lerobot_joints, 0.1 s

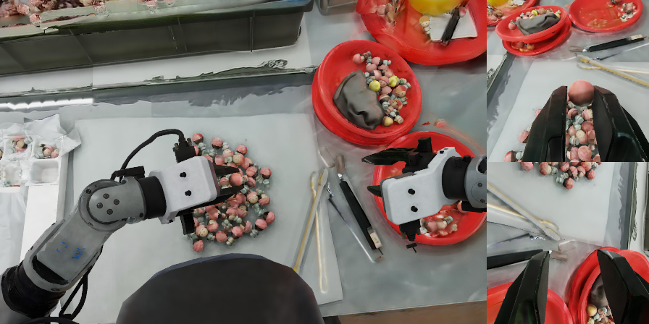R joints 11 -69 -30 -25 14 -8 70, 218 -201 137, 36 55 -75, 88 7 47, 35. L joints -47 51 -25 -36 -40 48 -38, 238 -15 143, 15 -88 -46, -98 -8 -17, 17. Camera 98 -4 675, 29 -5 -95, -17 -99 0
{"right_j1.pos": 11.3, "right_j2.pos": -68.6, "right_j3.pos": -29.5, "right_j4.pos": -24.9, "right_j5.pos": 14.4, "right_j6.pos": -7.6, "right_j7.pos": 69.9, "right_grip.pos": 43, "left_j1.pos": -46.9, "left_j2.pos": 51.3, "left_j3.pos": -24.9, "left_j4.pos": -36.3, "left_j5.pos": -40.5, "left_j6.pos": 47.8, "left_j7.pos": -38.5, "left_grip.pos": 20}

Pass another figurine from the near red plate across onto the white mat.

{"right_j1.pos": 14.1, "right_j2.pos": -67.4, "right_j3.pos": -31.7, "right_j4.pos": -25.0, "right_j5.pos": 11.4, "right_j6.pos": -10.7, "right_j7.pos": 71.0, "right_grip.pos": 43, "left_j1.pos": -43.3, "left_j2.pos": 53.8, "left_j3.pos": -23.5, "left_j4.pos": -36.4, "left_j5.pos": -40.3, "left_j6.pos": 45.4, "left_j7.pos": -39.6, "left_grip.pos": 0}
